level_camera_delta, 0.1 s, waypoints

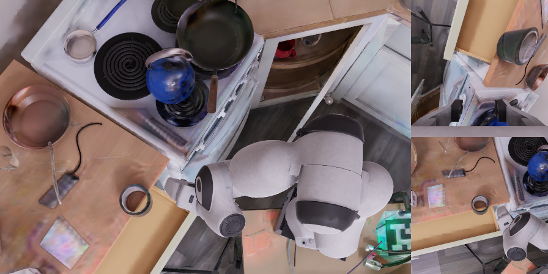R -38 1471 233, -37 80 48, -87 -48 13, 45. Camera 1569, 0 97 25, 100 0 0

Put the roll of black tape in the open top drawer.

R467480495502484476501
